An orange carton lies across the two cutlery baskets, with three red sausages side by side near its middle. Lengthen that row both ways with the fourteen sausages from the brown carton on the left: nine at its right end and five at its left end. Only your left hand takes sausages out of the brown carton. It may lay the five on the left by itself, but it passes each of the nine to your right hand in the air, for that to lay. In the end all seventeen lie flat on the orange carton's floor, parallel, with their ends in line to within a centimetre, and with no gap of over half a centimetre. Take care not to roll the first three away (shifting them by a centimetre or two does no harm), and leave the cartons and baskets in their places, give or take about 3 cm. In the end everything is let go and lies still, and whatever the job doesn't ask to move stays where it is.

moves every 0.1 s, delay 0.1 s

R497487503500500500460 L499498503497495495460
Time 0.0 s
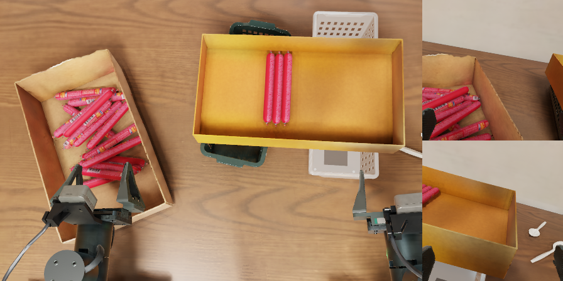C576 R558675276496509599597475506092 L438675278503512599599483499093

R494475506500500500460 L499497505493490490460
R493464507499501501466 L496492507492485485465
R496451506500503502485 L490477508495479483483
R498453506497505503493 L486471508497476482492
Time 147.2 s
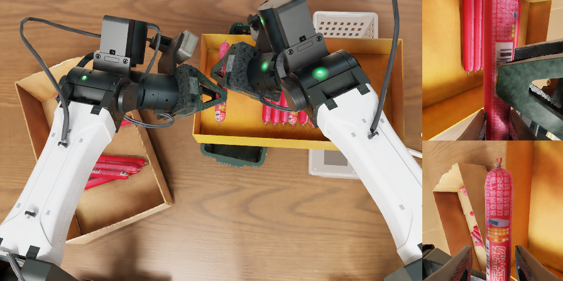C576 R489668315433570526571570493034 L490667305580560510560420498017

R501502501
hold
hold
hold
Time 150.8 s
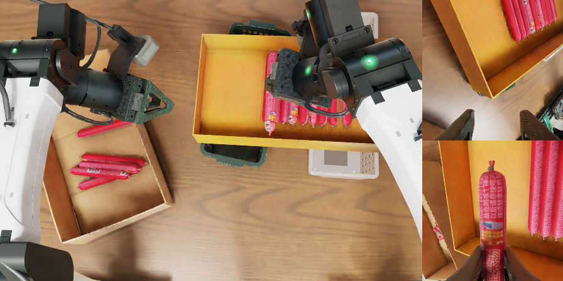C576 R512669310452585522585551489015 L465666302566575504569442456036

R540486503510499490500 L472512505512513511500
R544490500508499488500 L471514503512514512500
R539491499507499490500 L474513503510512510500
R541492500508499489500 L472514502511513511500
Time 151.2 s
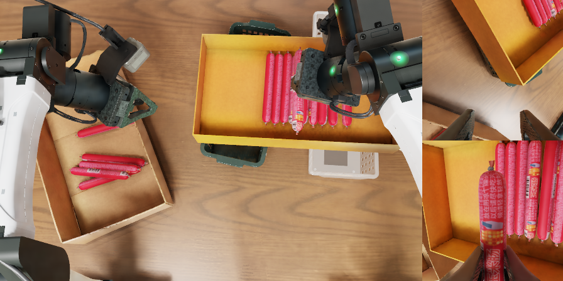C576 R523668310460588525590543490015 L457669303559580506567455441036

R544494497507499487500 L470517500511514511500
R539495496505499489500 L474517499508511510500
R543496497505499488500 L472517499509512511500
R545497496505499487500 L471517500511514512500
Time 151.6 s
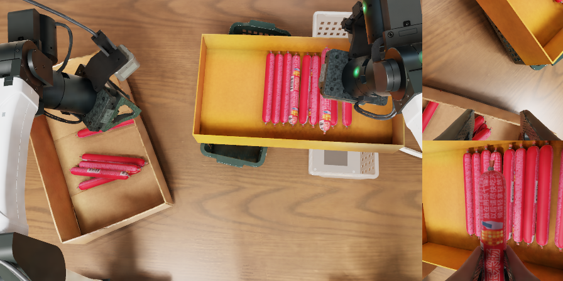C576 R533669310469591527594534492015 L450673303553585508562468429036

R539496495505499488500 L474514499509512510500
R542495495505499487500 L473514498510513511500
R545496494505499486500 L471514498511514511500
R540496494505500488500 L475511497509512510500
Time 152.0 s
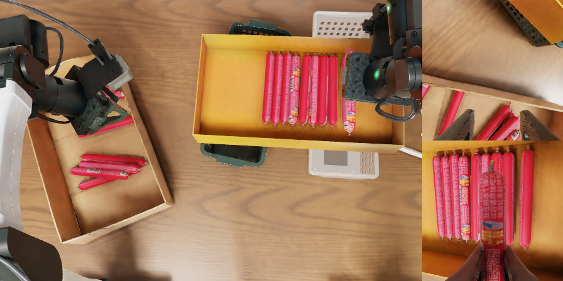C576 R544670310479594528597524492015 L442678304546588510555481419036

R543497495505500487500 L473509497511512511500
R545497496505499487500 L471509498513514512500
R540495497505499488500 L475506496510511510500
R526498501505499489500 L474505496511512511500
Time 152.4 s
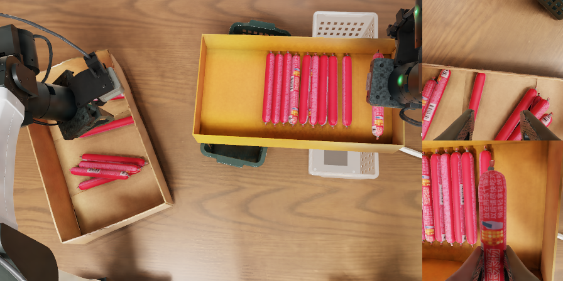C576 R556672308489595528599514492015 L434683304540591514546494411036

R511499504505499490500 L475505498512513511500
R506500503504499491500 L475505497510512510500
R503500502503500493500 L478504496508510509500
R499501502503500495500 L481503497507508507500
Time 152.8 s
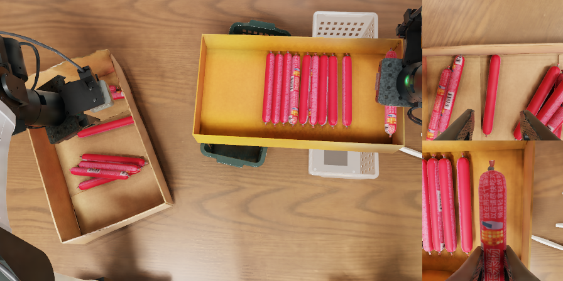C576 R560673310497595531600506492015 L427686304534592519535507406036

R498501502503500496500 L484502497506506506500
R499501501502500497500 L486501497505504505500
R500501500 L488500497504503504500
R500501501 L488499497504503504500
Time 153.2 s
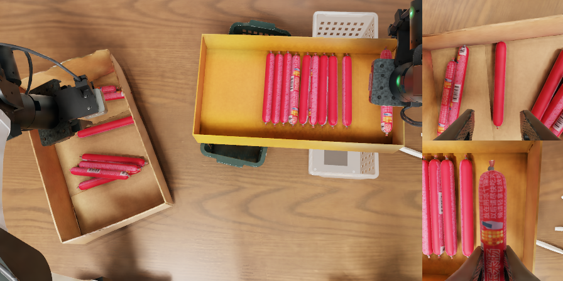C576 R558674311499595532600503494015 L423688304531593521528512405036

R499502501 L488499498505503504500
R498502501 L488500498504502504500
R500503501 L491499497503501503500
R501503501 L494497498503500502500
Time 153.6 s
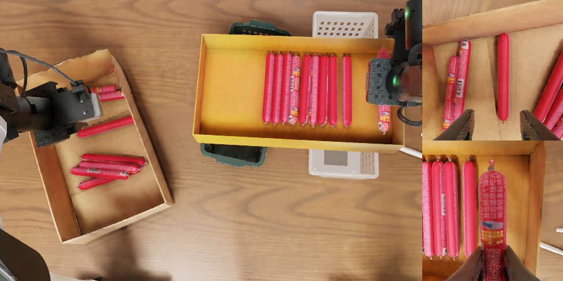C576 R557674311499595532600503494015 L420690304530593523524516404036

R502503500 L496497498
R502503500 L496496498
R502503500 L496495498
R502503500 L496495498
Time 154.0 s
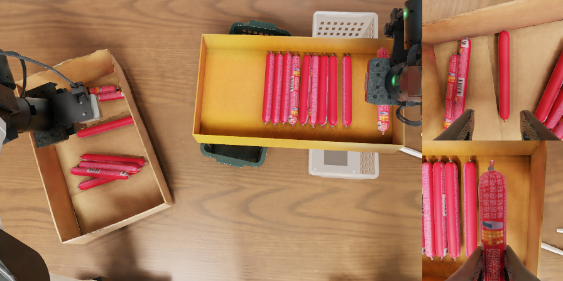C576 R557674311499594533600503494015 L420690304530593523523517404036

R502502500 L497496499
L499498499
hold
hold
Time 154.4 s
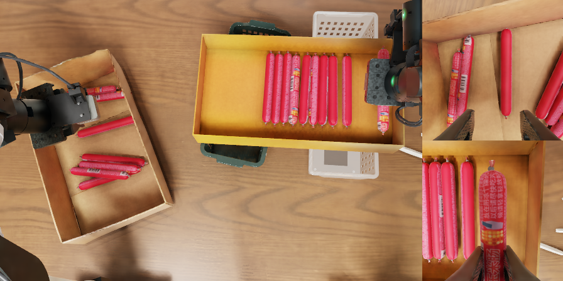C576 R557674311501594533600502493015 L419689304529592525524519405036

hold
hold
R497508506500501500500 L497515501496500499494
R493517512 L496529503493500498494
R490525516498501500500 L495544504490500496500
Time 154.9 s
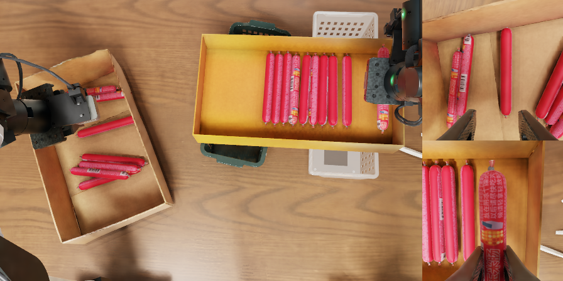C576 R557675313501594535600502493015 L419689304529592525524519405032

R493523510496501499500 L496540502490500496500
R497525507494501499500 L496541501491500497500
R499524506495501499500 L496538503493500497500
R499525507495501500500 L497542502492500497500
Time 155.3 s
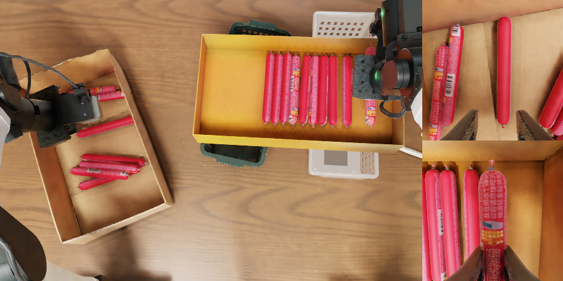C576 R555683316501595531600501492015 L417700306530593519525511404030

R498523506495501500500 L498541499491500497500
R498521504495501500500 L500534498492500497500
R498518504496500500500 L501530498493500497500
R499515504 L501526498494500497500
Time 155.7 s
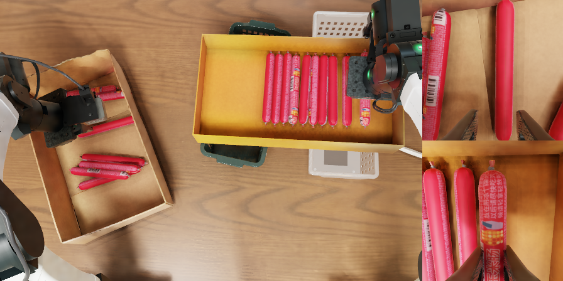C576 R554690317502597525600500491015 L416709306532594514525505403030

R499510503498500500500 L501521498495500498500
R499509502 L501519498496501498500
R499509501 L501519498496501498500
R499509501 L502521498495500498500
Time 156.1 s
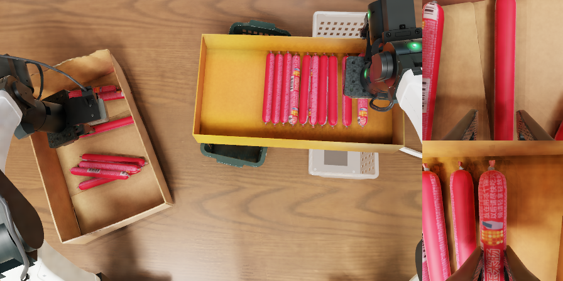C576 R554693318502597524600500491015 L416712306533594512525503403030

R499509501498500499500 L502522497495500498500
R499510500497500499500 L502521497495500498500
R499510500497500499500 L502519496495500498500
R500506500 L503517496495500498500
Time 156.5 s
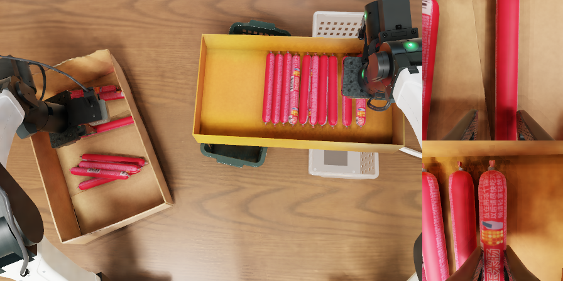C576 R554695318502597523600500491015 L416715306533594511525502403030

R500503500 L503515497496500498500
R500502501 L502514497496500498500
R500502501 L503514497496500498500
R500502501 L503514496496500498500
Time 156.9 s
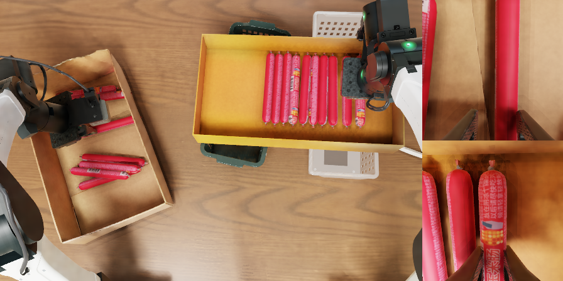C576 R554696318503597522600499491015 L416716306533594510525502403030

L502510498497500498500
L501504499
R499498501 L501502500
R499498501 L501502500
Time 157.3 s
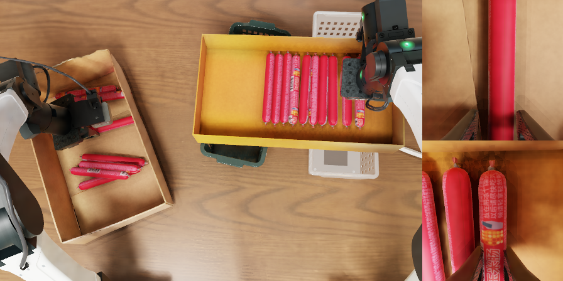C576 R554697318503598521600499491015 L416719305534594508525499403030

R500498501
R500497502
R500498502
R500498502
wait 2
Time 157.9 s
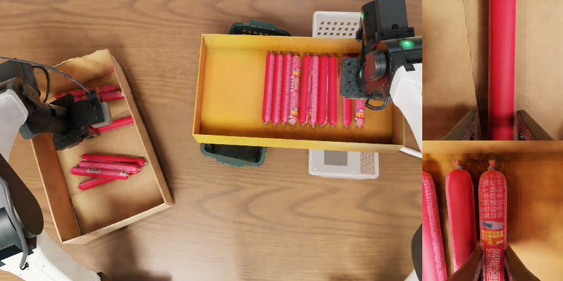C576 R554696318503598521600499491015 L416719305534594508525499403030

R500499500500500501514 L501502500500501500480
R500499500500500501505 L501501500500501500480
R500500500 L501502499499501500491
L501501499499500500494
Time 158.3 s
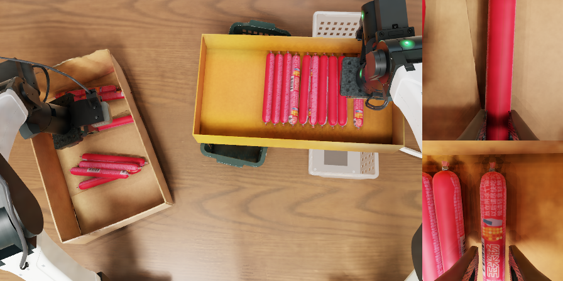C576 R554696318503598522600499491022 L416719306534593509525500403017

L501501499499500500494
L501501499499500500494
L501501499499500500504
R499501496499500500500
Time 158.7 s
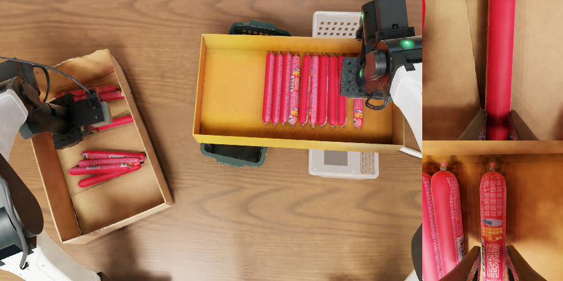C576 R554696318503598522600499491021 L416719306534593509525500403017

R498502492497500500500
R497502493 L500486499501500501500
R495501495 L500471498503500502500
R495501498 L500468499504500502500
